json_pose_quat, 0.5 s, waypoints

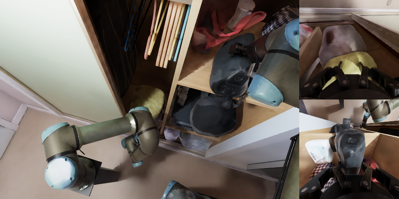R 566 -244 1423, 43 8 -90, 1 100 9, 74. L 512 151 472, 68 18 -71, 0 97 25, 62. Camera 82 -30 2010, 36 11 -93, 28 -96 0
{"right": {"position": [0.566, -0.244, 1.423], "rotation": [0.221, 0.013, 0.974, 0.042], "gripper": 0.074}, "left": {"position": [0.512, 0.151, 0.472], "rotation": [0.365, 0.046, 0.923, 0.117], "gripper": 0.062}}

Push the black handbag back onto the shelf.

{"right": {"position": [0.515, -0.243, 1.437], "rotation": [0.253, 0.007, 0.967, 0.026], "gripper": 0.088}, "left": {"position": [0.511, 0.151, 0.471]}}
